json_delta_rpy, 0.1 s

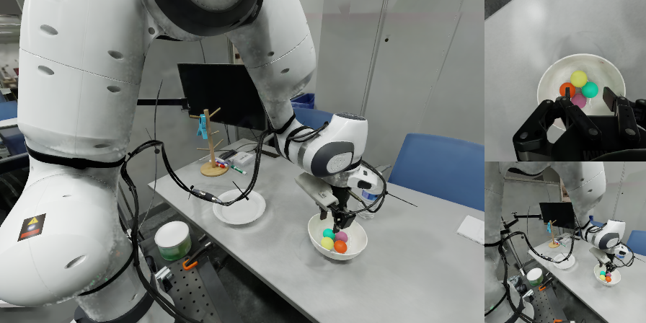R 552 -55 120, 0 0 -100, 23 97 0, 56. Camera 92 -326 625, 44 75 -49, 84 -54 -6

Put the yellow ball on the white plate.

{"arm": {"position": {"x": -0.3, "y": -0.3, "z": -2.9}, "rotation": {"roll": 0.0, "pitch": 0.0, "yaw": 0.2}, "grip": 0.64}}
